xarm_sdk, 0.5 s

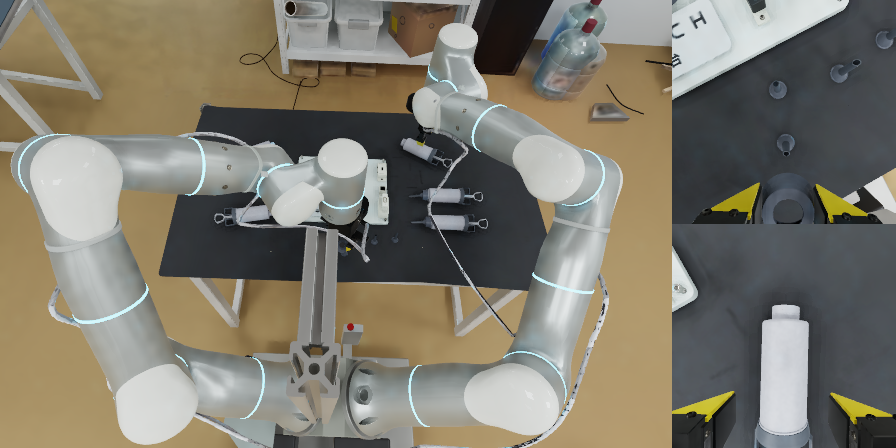R 789 -267 90, 0 1 -100, 87 -49 -1, 57. L 376 -5 99, 0 0 -100, -49 -87 0, 32. Camera -95 20 1034, 49 0 -87, 4 -100 3
right.set_servo_cartesian([789.1, -266.8, 89.9, -179.7, -0.3, 60.4])
right.set_gripper_position(576)
left.set_servo_cartesian([376.3, -5.2, 98.5, 179.9, 0.2, -29.5])
left.set_gripper_position(320)

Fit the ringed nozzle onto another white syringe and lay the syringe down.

right.set_servo_cartesian([790.3, -265.0, 42.7, -179.8, 0.4, 59.9])
right.set_gripper_position(586)
left.set_servo_cartesian([389.0, -10.7, 78.8, 179.9, 0.4, -29.4])
left.set_gripper_position(200)
